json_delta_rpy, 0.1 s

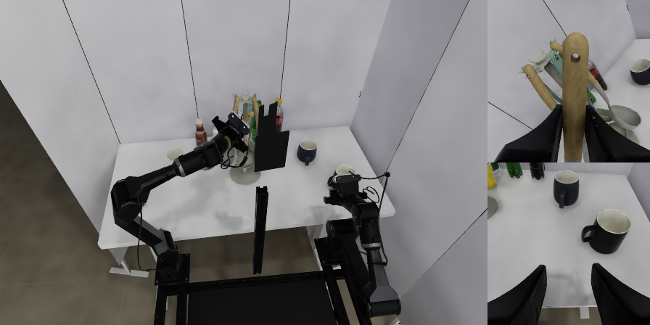R 106 -312 186, 82 -3 -57, 0 -100 5, 43. L 265 28 390, 85 -46 -27, -53 -65 -55, 21. Camera -544 105 1044, 69 -8 -71, -12 -99 0

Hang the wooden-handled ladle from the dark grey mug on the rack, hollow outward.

{"right": {"grip": 0.44}, "left": {"position": {"x": 3.0, "y": 3.0, "z": -0.7}, "rotation": {"roll": -4.8, "pitch": 3.9, "yaw": 2.0}, "grip": 0.00}}
